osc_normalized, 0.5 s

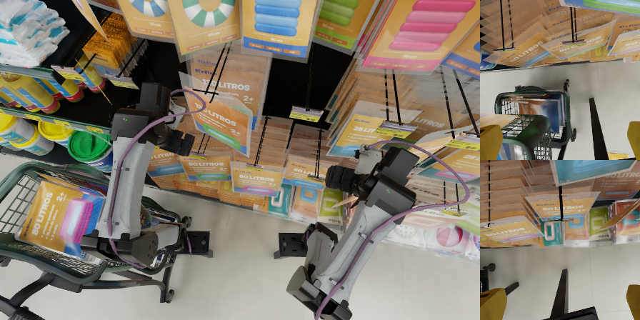R 159 -302 1094, 48 -8 -87, -24 -97 -4, 88. L 266 224 1128, 38 7 -92, -26 -95 -18, 89. Camera -78 4 1736, 42 2 -91, 2 -100 -1

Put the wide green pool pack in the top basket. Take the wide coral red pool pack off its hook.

[-0.028, -0.218, -0.366, 0.061, -0.053, -0.307, -0.75, -0.057, -0.276, -0.157, 0.393, 0.115, -0.396, -0.75]
